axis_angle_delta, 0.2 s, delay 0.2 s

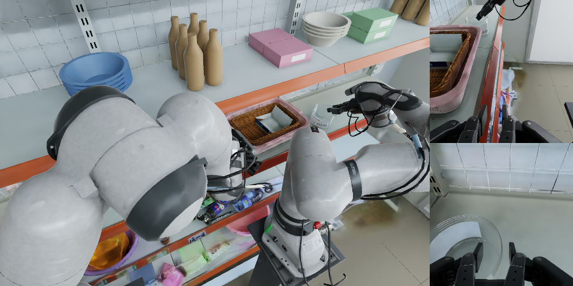R 388 -883 68, 76 9 -64, 11 -99 -1, 40. L 242 -331 109, 5 -82 -57, -100 -6 0, 25. Camera -223 75 839, 62 -31 -72, -44 -90 0

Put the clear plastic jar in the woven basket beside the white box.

right position: 0.8 -0.5 -0.1; rotation: -0.01 -0.84 -0.55 2.1; gripper: 4.0
left position: 0.0 0.0 0.0; rotation: -0.09 0.54 -0.84 0.1; gripper: 2.4
